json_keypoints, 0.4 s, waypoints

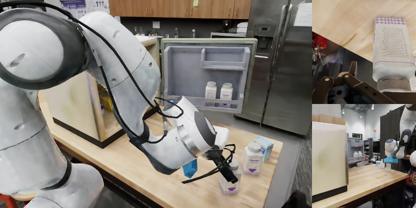R 443 -279 91, 28 -51 -81, 85 53 -4, 88. Camera -130 -322 622, 78 44 -44, 47 -88 -4
{"arm": {"points": [408.5, -218.1, 188.4, 397.1, -307.7, 92.8, 488.2, -250.6, 89.0]}}

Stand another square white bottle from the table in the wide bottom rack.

{"arm": {"points": [418.2, -222.9, 178.7, 408.8, -309.8, 80.5, 499.8, -252.5, 80.0]}}
